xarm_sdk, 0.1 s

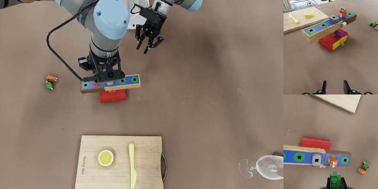R 491 -110 210, -15 -28 -95, 27 -94 23, 24. L 317 64 88, 54 -42 -73, -61 -79 0, 38. Camera 848 10 803, -39 5 -92, 5 100 4
right.set_servo_cartesian([491.4, -110.1, 209.7, 166.3, 12.2, 12.9])
right.set_gripper_position(232)
left.set_servo_cartesian([316.8, 63.7, 87.9, 179.8, -42.9, -37.5])
left.set_gripper_position(366)

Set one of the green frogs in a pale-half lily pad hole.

right.set_servo_cartesian([492.3, -46.3, 171.8, 172.6, 25.8, 9.9])
right.set_gripper_position(0)
left.set_servo_cartesian([317.0, 63.7, 88.0, 179.9, -43.0, -37.6])
left.set_gripper_position(362)
